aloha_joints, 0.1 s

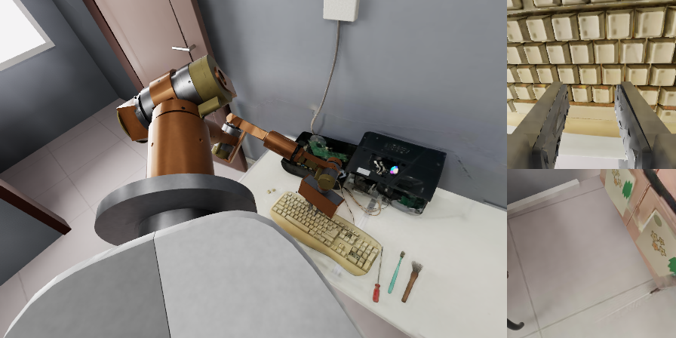R joints 116 -87 -68 -79 11 53 -8, 698 -444 173, 67 -1 -74, 0 -100 2, 84. L joints 61 59 -39 -88 -45 80 -72, 418 476 85, -19 10 -98, 31 -94 -16, 21. Base. Head 65 56. Camera 133 54 952, 15 65 -74, 89 -41 -18
[1.065, 1.029, -0.684, -1.532, -0.792, 1.400, -1.250, 0.25, 2.027, -1.523, -1.195, -1.375, 0.197, 0.918, -0.145, 1.00, 0.000, 0.000, 0.000, 1.138, 0.969]

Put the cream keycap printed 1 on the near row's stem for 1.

[1.090, 0.965, -0.692, -1.495, -0.857, 1.401, -1.152, 0.25, 2.027, -1.523, -1.195, -1.375, 0.197, 0.918, -0.145, 1.00, 0.000, 0.000, 0.000, 1.137, 0.969]
